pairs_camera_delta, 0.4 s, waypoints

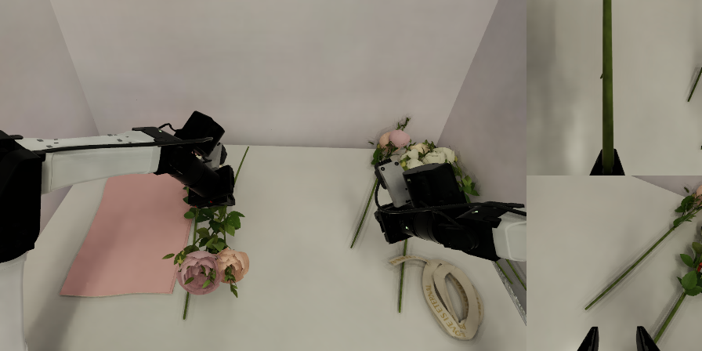R 259 82 731, -17 0 99, 93 -32 16, 30. L -74 58 778, 45 44 78, 89 -28 -35, 4. Camera 691, 1 -75 -66

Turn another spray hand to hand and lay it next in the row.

R: position x=+40 y=+11 z=+26 rotation rx=-8.5 ry=+6.8 rz=+13.9 grip=+1 | L: position x=-8 y=+7 z=+37 rotation rx=+3.4 ry=-6.5 rz=-8.6 grip=-4
